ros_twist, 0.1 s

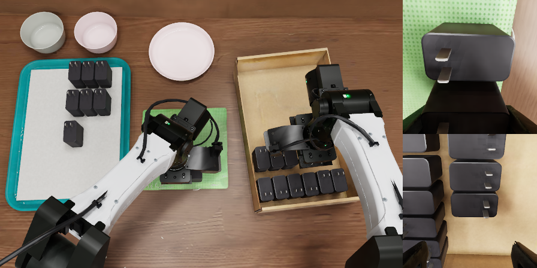R 339 -230 133, -1 -1 -100, 99 13 -1, 67. L 303 56 71, -1 2 -100, -100 -3 1, 56. Camera 149 2 877, 28 0 -96, 1 -100 1

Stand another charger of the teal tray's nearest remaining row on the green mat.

right_twist: {linear: {x: 0.000, y: 0.000, z: 0.000}, angular: {x: 0.00, y: 0.00, z: 0.00}}
right_gripper: {position: 0.067}
left_twist: {linear: {x: 0.001, y: -0.016, z: -0.038}, angular: {x: 0.00, y: 0.00, z: 0.00}}
left_gripper: {position: 0.041}
